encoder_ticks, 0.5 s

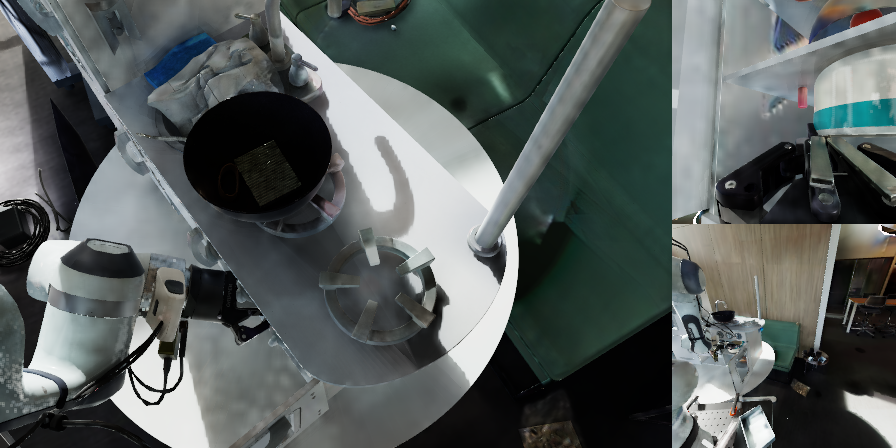R joints 5 34 15 -121 -100 115 150, 620 29 65, 56 -69 -45, 78 63 0, 5. Camera 487 -178 805, 34 30 -89, 64 -77 -1
2105,2439,2223,672,912,3353,3756,5

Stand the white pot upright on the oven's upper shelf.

2110,2441,2221,671,916,3350,3760,32
